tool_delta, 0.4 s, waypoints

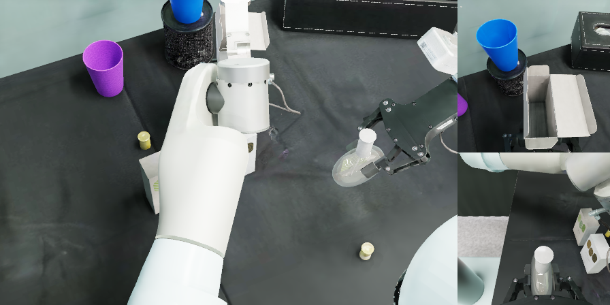R 168 748 463, -80 49 -35, -40 0 92, 28. L 2 832 673, -5 68 73, 100 -1 8, 36. Camera 961, 0 85 53, 100 0 0

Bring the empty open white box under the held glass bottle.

R500500500500500500472 L502501417474502524497
